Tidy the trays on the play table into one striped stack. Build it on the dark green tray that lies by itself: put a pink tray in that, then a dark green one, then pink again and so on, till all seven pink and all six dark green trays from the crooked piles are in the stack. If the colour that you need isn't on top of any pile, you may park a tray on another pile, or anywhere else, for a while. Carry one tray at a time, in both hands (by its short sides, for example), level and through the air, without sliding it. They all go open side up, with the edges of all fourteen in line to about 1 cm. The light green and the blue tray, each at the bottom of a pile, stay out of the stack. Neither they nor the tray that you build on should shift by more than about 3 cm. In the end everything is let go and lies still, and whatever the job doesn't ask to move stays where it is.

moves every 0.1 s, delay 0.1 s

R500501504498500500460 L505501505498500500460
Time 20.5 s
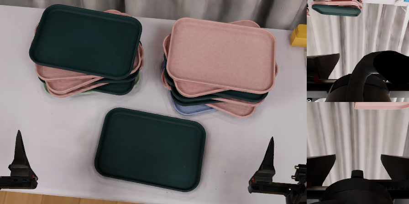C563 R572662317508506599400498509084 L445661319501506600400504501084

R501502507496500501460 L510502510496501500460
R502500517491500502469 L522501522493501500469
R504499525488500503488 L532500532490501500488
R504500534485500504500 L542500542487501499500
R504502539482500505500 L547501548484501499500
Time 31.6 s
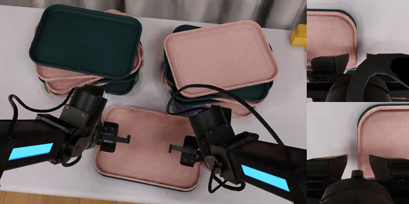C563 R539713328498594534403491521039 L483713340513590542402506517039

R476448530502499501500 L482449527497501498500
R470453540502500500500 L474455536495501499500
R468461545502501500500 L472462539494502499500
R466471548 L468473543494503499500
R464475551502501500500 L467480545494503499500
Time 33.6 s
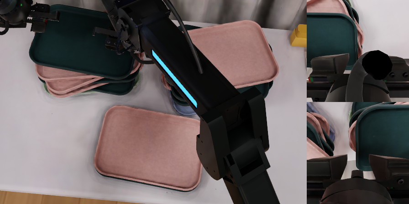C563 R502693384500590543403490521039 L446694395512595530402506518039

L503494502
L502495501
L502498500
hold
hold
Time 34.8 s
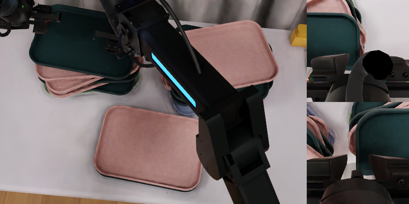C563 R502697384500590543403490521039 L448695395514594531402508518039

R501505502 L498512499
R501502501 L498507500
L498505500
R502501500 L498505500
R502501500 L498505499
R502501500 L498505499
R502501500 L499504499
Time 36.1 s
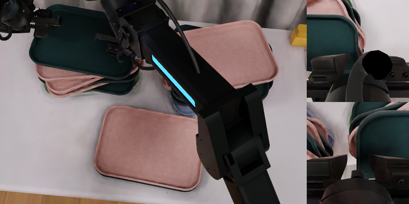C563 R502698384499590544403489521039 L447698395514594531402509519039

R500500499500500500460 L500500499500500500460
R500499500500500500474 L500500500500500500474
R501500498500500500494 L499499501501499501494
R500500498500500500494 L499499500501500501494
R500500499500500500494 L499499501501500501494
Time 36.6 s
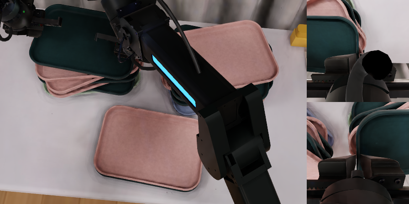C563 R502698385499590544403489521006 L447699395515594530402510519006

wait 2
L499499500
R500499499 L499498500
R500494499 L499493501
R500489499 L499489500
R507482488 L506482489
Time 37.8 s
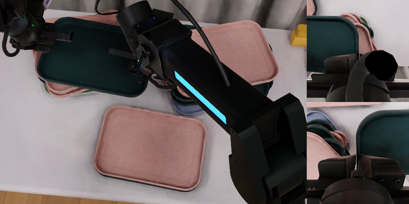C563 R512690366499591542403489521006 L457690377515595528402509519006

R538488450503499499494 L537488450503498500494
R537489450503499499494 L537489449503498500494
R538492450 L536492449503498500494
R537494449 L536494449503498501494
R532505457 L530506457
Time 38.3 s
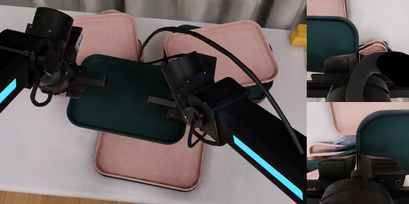C563 R532687336499590543403489522006 L477687347515594529402509520006

R526516465 L524517465
R515535481 L513536480
R508547493 L506548492502498501494
R503546504503499499494 L501547504503498500494
R502538510503499499494 L500540509503499500494
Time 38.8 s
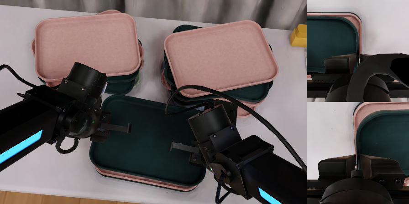C563 R539703325499591541403489521006 L484702335514595529402509519006

R501523511504499499494 L499526511504499500494
R501514509504500499494 L499516509503499500494
R500504507503500500494 L498506507503499501494
R500500505 L497501505
R500497504 L497499504
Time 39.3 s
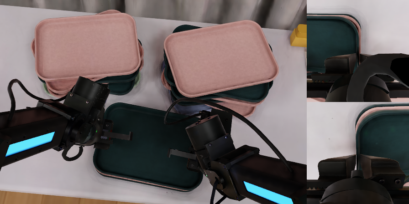C563 R539713327499591542403489521006 L484713337515594530402509519006

R500497504 L497499503
R500497503 L497499503
R500498503 L497499503
R500498503 L497499503
R500498502 L497499502
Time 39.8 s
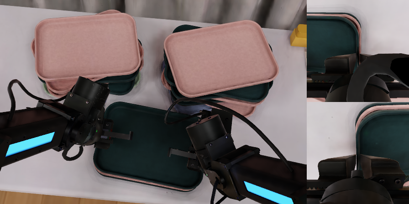C563 R539713327499590543403489521006 L485713338515594531402509519006

R500498502 L497500501
R500499501 L497500501
L497500501
L497500501
L497500500
L498501500
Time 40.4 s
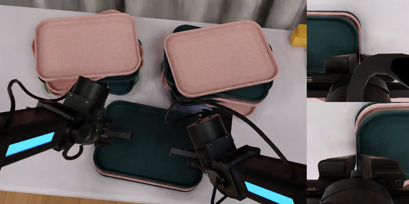C563 R539712327499590544403489521006 L484712338514594532402509519006

L498501499
L498501499
L498501500
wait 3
R500504500 L498505500499500500494
R500508501498500499494 L498510500498500500494
R500510501 L498511500
R501508500 L500508500
R502504500 L501504500
R502502500 L501502500
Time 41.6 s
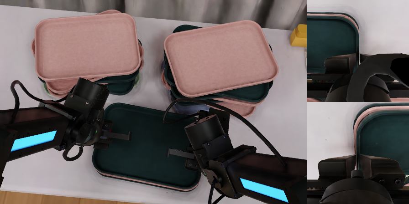C563 R538715328498590543403489520006 L484715338513594530402508518006

R502502500
R502502500
R502502500
R503502500
R502501499
R502501499
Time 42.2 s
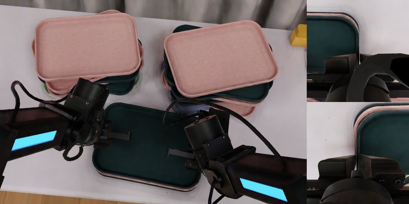C563 R538715328499590543403489520006 L484716338514594531402508518006

R502501500
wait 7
R501500500500500500534 L501500499500500500534
R501499500500500500534 L500500499500500500534
R498492499500499501526 L503492498499500499525
R492484501501498504507 L508484498499501497507
R498469511501496504500 L515468505501499497500
R505458520500494504500 L520456513502497497500
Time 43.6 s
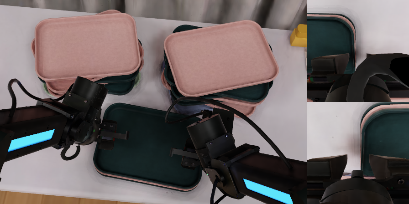C563 R542711328502591542403492521039 L482712339510595530402506516039

R518454536499491503500 L530451523503493497500
R526458544497487502500 L535454528502490498500
R532466550496484502500 L540463532502487498500
R532472553496482503500 L540471533502486498500
R532479555496481503500 L542480534502485498500
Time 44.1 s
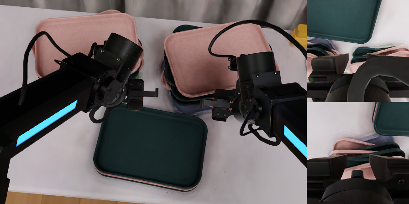C563 R556694348497592539401493510039 L497693353507593537400506504039

R531483557497481503500 L543483535502485498500
R530491555497482503500 L543491534502485499500
R528496553498482504500 L540496532502486499500
R521503543498485504500 L533504525502488499500
R514507535499487504500 L527508519501490499500
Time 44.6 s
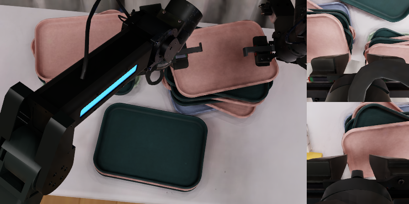C563 R577690377489594532401493486039 L518689373499590543402507481039

R503509521499491504500 L518510510501494499500
R497509512500494504500 L511511503500497499500
R493503506501496504500 L507504500
R492499506503498505500 L506499500
R491496505503498505500 L505497499
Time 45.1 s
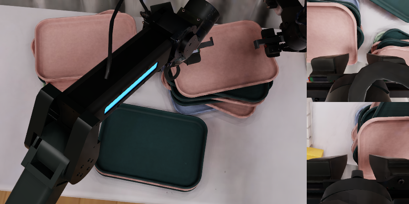C563 R580694382487595527402492479039 L521693376496590543403507476039

R492496506503499505500 L505498499
R492496506503499504500 L505498499
R492496506503499504500 L506498499
R494496505502499503500 L505498499
R495497503 L504499499
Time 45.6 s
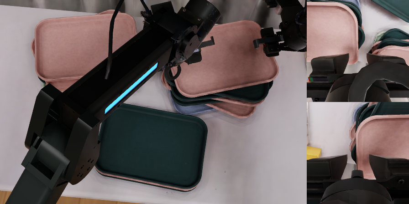C563 R579693382484594529403490479039 L522693376496590544403508476039

R497499501 L502500500
R498502499
hold
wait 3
R501508500 L500507499
R502515499 L500514499
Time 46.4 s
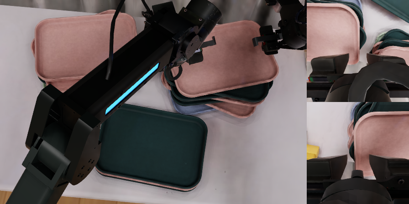C563 R578693383483594529403489478039 L522694376497590544403508476039

R502516500 L500513500
R502512501 L501509502
R502505502 L501505501
R502501502 L500502500
R502499502
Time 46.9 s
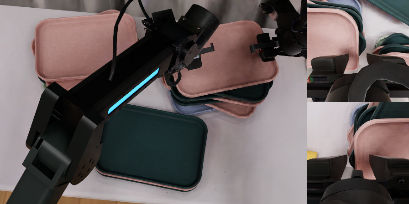C563 R578699382483594529403489478039 L522698376497590544403508476039

R502499501
R502499501
R502499501
R502499501
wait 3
R500499501501500500460 L500499501500500500460
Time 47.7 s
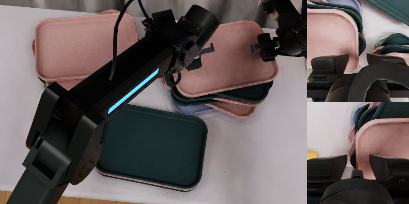C563 R579699383483594529403489479039 L522699375497590544403508476039

R500499501501500500460 L500499501500500500460
R500499500500500500474 L500500500500500500475
R500500498499500500494 L499502499500500500495
R499501498499500500494 L499502499500500500495
R499501498499500500494 L499501499499500500495
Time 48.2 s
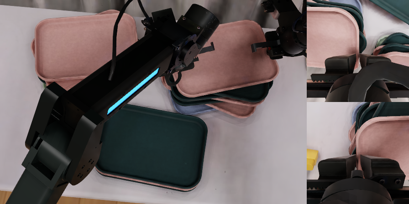C563 R579698383482594530403489478006 L523698376497590544403509476006

R499501498
hold
R500500499
L500500500
R500494499 L500495500
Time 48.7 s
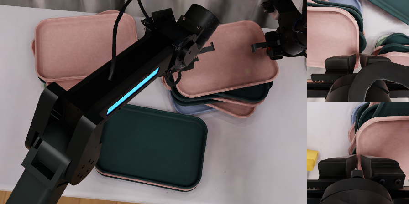C563 R579699383482594530403489479006 L522698376497590544403509476006

R500489500 L500490500
R494482492501501499494 L494483495501502500495
R489476484502503500494 L488477492502503500495
R478478470502507500494 L475478484503507501495
R469484460503510500494 L467484480504510501495
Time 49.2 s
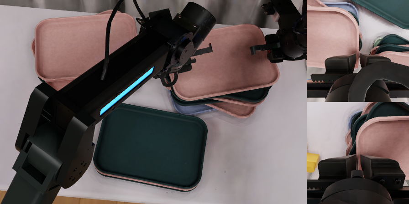C563 R575693374484595528402489483006 L519693370500591541402509480006

R463490452503512500494 L462489476504512502495
R463491451504513500494 L462490476505513501495
R461492450504513501494 L462491476505513501495
R461494451504513501494 L463492476505513501495
R461499450503514500494 L464496475505513501495
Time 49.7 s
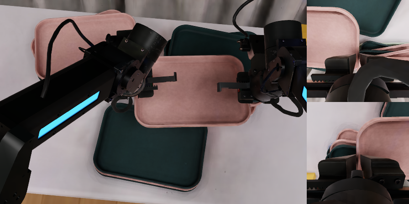C563 R556691347491595531401490502006 L500692354508591540400509499006

R460503449503514500494 L464500475505513501495
R465517455503513501494 L469514479505512501495
R470529461503512500494 L474525483505511501495
R480535477503509500494 L484531493505507500495
R490534492504507500494 L491530502506505500495
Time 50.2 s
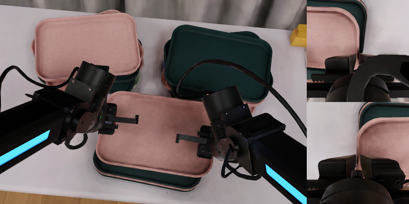C563 R539702324496595531402490517006 L485703339515592536402510516006

R498525503505504500494 L497520508507502500495
R500516505504503500494 L500511509506501500495
R502505507504502499494 L501501510505501500495
R502500506503502499494 L500497508504500500495
R502498505 L500494507504500500495
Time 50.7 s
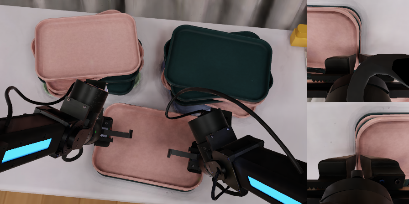C563 R538710323496594533403489520006 L485711340516591539402509518006

R502498505 L500494506504500500495
R502498505 L500495506503500501495
R502497505 L500494506503500501495
R502498504 L500495505
R502498502 L500497503
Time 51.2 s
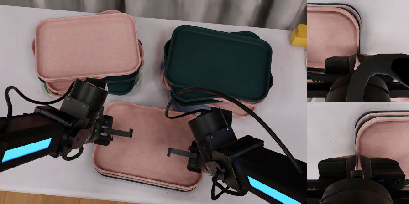C563 R538710324496594534403489520006 L485711341516590540402509518006

R502499502 L500497503
R502499501 L500498502
hold
hold
hold
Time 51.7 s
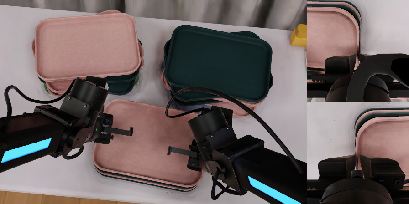C563 R538710325497594535403489521006 L485710341516590541402509518006

R500505500 L498504500
R500509501500499500494 L497508500
R500510501 L498509500
R501509499 L499509499
R501506499 L499506499
R501504499 L499504499
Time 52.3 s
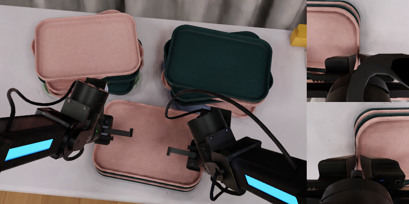C563 R538712325497593536403489520006 L485712342515589542402508518006

R501502498 L499503499
R501502498 L499503498
R501502498 L499503498
R501502498 L499503499
R500502498 L499503498
R500502498 L499502498
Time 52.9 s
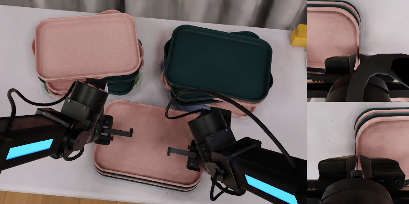C563 R538712325497593536403489520006 L485712342515589542402509518006

R500502498 L499502499
R500502498 L499502499
R500502498 L499501499
R500501498
R500501498
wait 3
R499500499499500500534 L499500499500499501535
R499500499499500500534 L499500499500499501535
R499493500500500501526 L502493500500499499525
